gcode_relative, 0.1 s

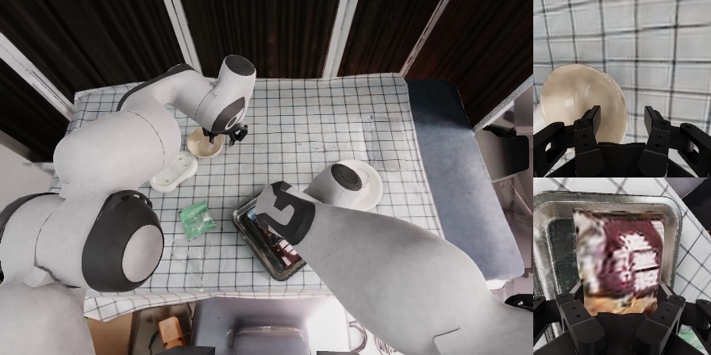R 396 -54 43, -15 33 -93, -56 75 35, 75. L 693 148 59, -2 28 -96, 1 -96 -28, 50. Camera 214 -24 861, 40 3 -92, 3 -100 -2

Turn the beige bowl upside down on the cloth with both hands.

T1 G91 G1 X0.1 Y-0.3 Z0.0 A-0.1 B0.0 C-0.2 S85.0
T2 G91 G1 X0.0 Y0.0 Z0.0 A0.0 B0.0 C0.0 S9.8
